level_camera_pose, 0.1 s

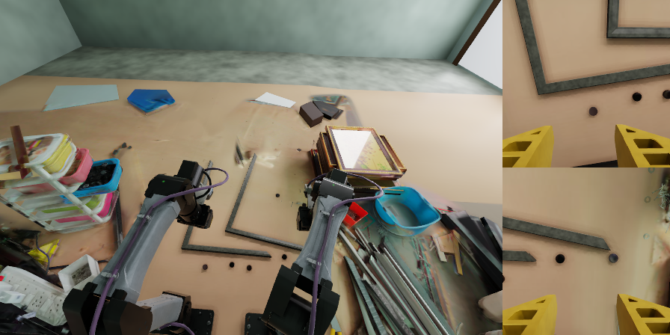R 196 611 338, -1 97 22, 100 2 -4, 37. L -160 599 350, 6 97 24, 97 0 -23, 37. Camera 813, 1 71 70, 100 -1 0
R549653335499597522600502496037 L460650337506597524597500477037

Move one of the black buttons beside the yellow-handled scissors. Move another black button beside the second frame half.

R556670332499600509600500505037 L470663331504599516596501473037
